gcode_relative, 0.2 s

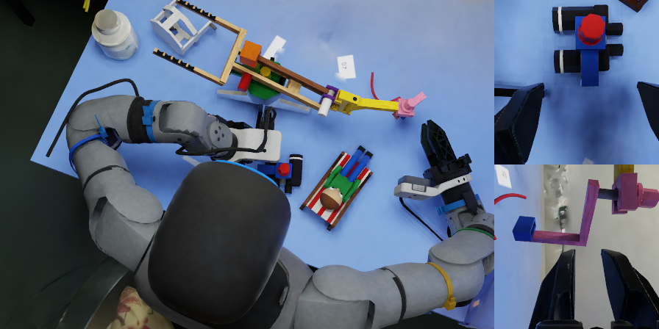R 335 -217 122, 76 65 3, 0 -5 100, 20. L 190 31 68, 12 -48 -87, -96 -28 2, 71. Camera -14 -32 1008, 20 8 -98, 36 -93 0

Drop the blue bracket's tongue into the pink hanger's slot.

T1 G91 G1 X0.0 Y0.0 Z0.0 A0.0 B0.0 C0.0 S21.0
T2 G91 G1 X0.2 Y-0.5 Z0.3 A0.0 B0.0 C0.0 S72.2
